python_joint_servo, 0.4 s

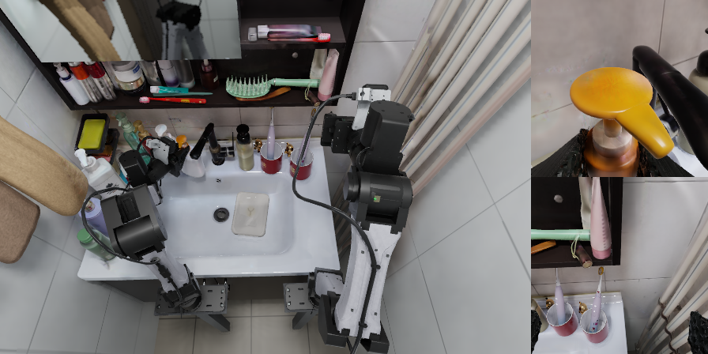R joints -10 64 108 -65 -4 -2, 265 -222 483, 93 -8 -37, -9 -100 0, 94. L joints 24 100 45 41 56 14, 439 228 176, 83 -55 -13, -56 -83 -4, 29. Camera -160 -32 946, 53 -1 -85, -2 -100 -1
right.servo_j([-0.174, 1.119, 1.882, -1.141, -0.069, -0.037])
right.gripper.move(0.094)
left.servo_j([0.416, 1.747, 0.785, 0.718, 0.982, 0.253])
left.gripper.move(0.029)

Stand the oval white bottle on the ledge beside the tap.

left.servo_j([0.405, 1.795, 0.816, 0.712, 0.947, 0.220])
left.gripper.move(0.019)
